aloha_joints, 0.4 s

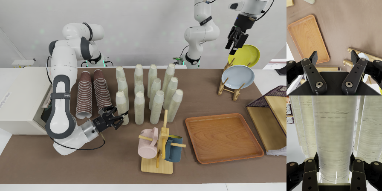R joints 2 60 0 -60 72 61 55, 589 -124 141, -58 81 1, -81 -58 0, 46. L joints -1 -43 -1 -133 -7 103 108, 380 416 361, 23 -9 -97, -94 22 -25, 76. Camera 976 -44 797, -59 3 -81, 2 100 2
[-0.026, -0.755, -0.013, -2.316, -0.129, 1.800, 1.878, 0.87, 0.029, 1.053, -0.001, -1.041, 1.265, 1.071, 0.957, 0.53]

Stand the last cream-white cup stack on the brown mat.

[-0.026, -0.755, -0.013, -2.316, -0.129, 1.800, 1.878, 0.87, 0.031, 1.074, -0.004, -1.042, 1.260, 1.074, 0.941, 0.07]
